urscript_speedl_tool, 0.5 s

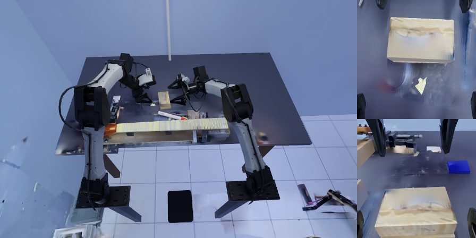R -36 769 659, -97 21 -15, -15 2 99, 97. L -153 748 643, 56 82 12, 22 -1 -98, 98. Camera 838, 0 84 55, 100 0 0

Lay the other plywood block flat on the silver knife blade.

speedl(in_tool([0.052, 0.003, -0.105, -0.20, -0.16, 0.03]), a=5) # right
rq_move(0) # right
speedl(in_tool([0.000, 0.000, 0.000, 0.00, 0.00, 0.00]), a=5) # left
rq_move(0) # left
